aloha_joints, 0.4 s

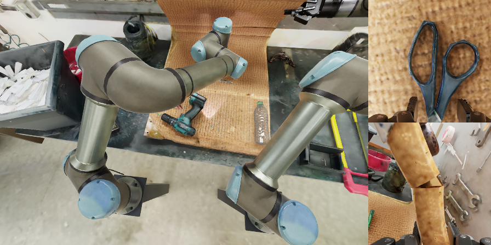R joints 58 -31 25 -38 -18 17, 852 -376 304, 31 93 -21, 89 -20 42, 32. L joints 51 -44 70 -116 -90 65, 669 -73 36, 0 0 -100, 97 -24 0, 47. Camera 77 1 748, 38 9 -92, 10 -99 -6
[0.885, -0.769, 1.213, -2.020, -1.578, 1.141, 0.54, 1.014, -0.533, 0.431, -0.659, -0.319, 0.304, 0.36]

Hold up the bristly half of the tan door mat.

[0.885, -0.763, 1.219, -2.030, -1.577, 1.140, 0.55, 1.014, -0.533, 0.431, -0.659, -0.319, 0.304, 0.00]
